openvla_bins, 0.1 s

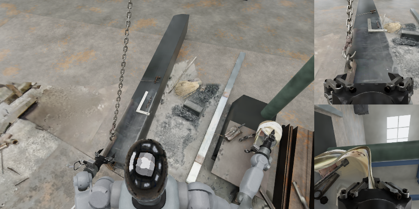R 839 191 1258, 63 -60 50, 10 -57 -81, 11. L -345 337 1254, 26 -32 91, 95 25 -18, 97. Camera 1382, 0 -57 -82

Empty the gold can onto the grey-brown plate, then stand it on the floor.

126 129 126 134 131 126 0 128 128 128 128 128 128 255
